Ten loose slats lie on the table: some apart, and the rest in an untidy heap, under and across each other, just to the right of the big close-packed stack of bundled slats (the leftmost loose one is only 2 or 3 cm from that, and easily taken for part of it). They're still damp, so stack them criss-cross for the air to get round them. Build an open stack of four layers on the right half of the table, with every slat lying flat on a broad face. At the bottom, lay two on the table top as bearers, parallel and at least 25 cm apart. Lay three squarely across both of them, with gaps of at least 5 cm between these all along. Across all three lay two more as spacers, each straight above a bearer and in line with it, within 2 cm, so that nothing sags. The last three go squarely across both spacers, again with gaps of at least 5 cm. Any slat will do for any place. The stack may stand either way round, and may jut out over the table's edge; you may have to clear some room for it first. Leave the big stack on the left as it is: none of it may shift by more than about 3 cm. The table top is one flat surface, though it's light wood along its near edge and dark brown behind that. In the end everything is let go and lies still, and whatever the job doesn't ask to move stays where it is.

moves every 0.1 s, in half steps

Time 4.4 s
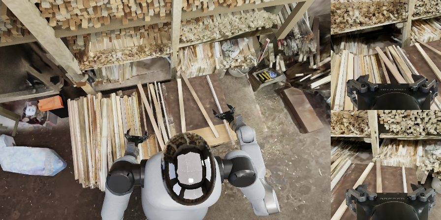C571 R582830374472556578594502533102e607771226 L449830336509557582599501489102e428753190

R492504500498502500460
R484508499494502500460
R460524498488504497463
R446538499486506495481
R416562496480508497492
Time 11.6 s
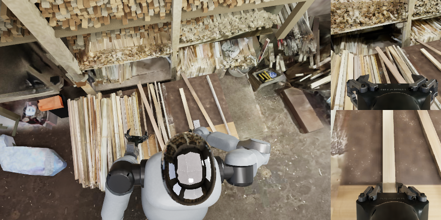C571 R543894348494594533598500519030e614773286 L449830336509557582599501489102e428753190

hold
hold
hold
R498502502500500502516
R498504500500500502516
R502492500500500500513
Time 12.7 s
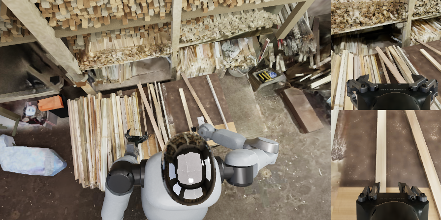C571 R550884352492594532598501521044e622766286 L449830336509557582599501489102e428753190

R609484552502498498487
R623494558502498498487
R641500561500498496490
R641500563
R639500563500500498500
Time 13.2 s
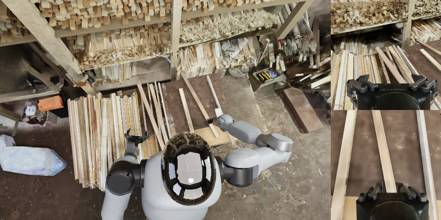C571 R579883366490594533597502524031e631754287 L449830336509557582599501489102e428753190

R637502559500498498500
R620506548
R602510539
R565510523
R543508516
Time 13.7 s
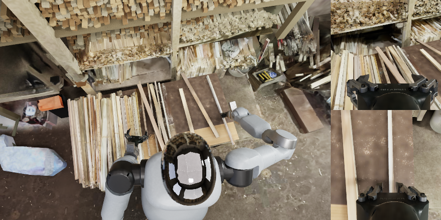C571 R601884376491594533597500524031e633750290 L449830336509557582599501489102e428753190

R516506505
R506504502
hold
hold
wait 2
R498512498
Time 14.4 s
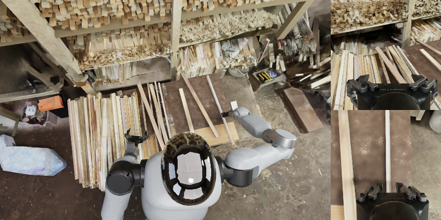C571 R603885377491594533597500524031e632751291 L449830336509557582599501489102e428753190

R496524498
R498530496
R500530494
R502522492
R502516492
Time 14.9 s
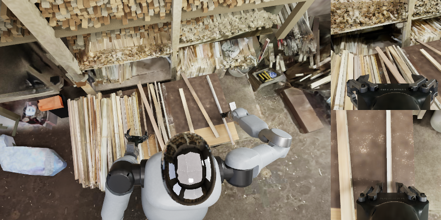C571 R603890378491594533597500524031e630753293 L449830336509557582599501489102e428753190

R502510494500500500469
R500506494498500500469
R500504494498500500480e502494508
R500502494498500500489
R502496492498498500489
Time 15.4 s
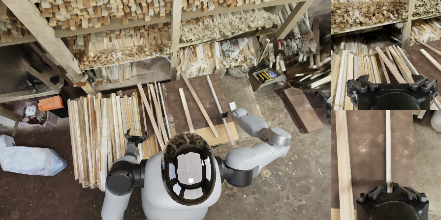C571 R602890378491594533597501525012e630753293 L449830336509557582599501489102e428753190

R502488492500500500489
R509480488502502494490
R513474485503502488490
R518482469505502474490
R524492459510504460490
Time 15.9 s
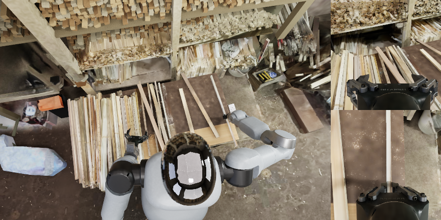C571 R608886375503593536597488523012e633750290 L449830336509557582599501489102e428753190

R521502445511504450490
R523502441513502441490
R511506448511502448490
R504512454508502458490
R507518474506502470490
